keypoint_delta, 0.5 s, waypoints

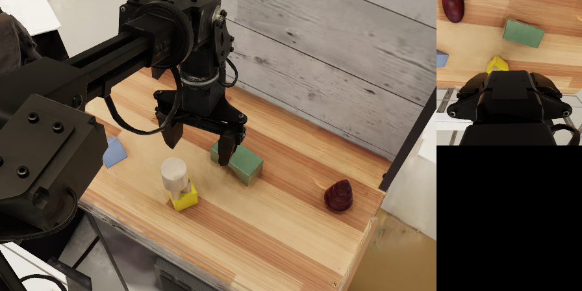R -19 503 302, 0 98 -22, 92 -9 -39, 52. Camera 603, 0 86 51, 100 0 0

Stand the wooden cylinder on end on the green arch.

R474482447497500541506512567
